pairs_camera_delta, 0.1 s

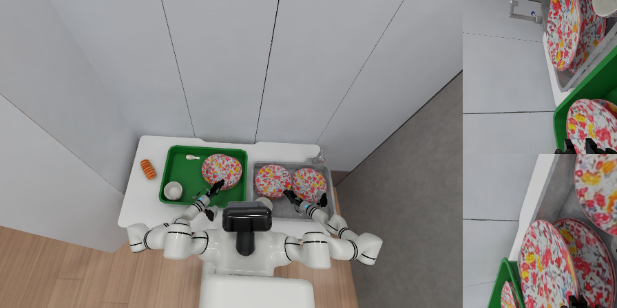R 301 216 1387, -53 -37 76, 31 75 58, 2. L -51 159 1358, 59 -53 60, -13 68 72, 19. Camera 1435, 0 -46 -89

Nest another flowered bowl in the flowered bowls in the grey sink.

R: position x=-2 y=+2 z=+10 rotation rx=+0.4 ry=-0.4 rz=-0.1 grip=-2 | L: position x=-32 y=+12 z=+3 rotation rx=-7.8 ry=-1.9 rz=-9.2 grip=-1
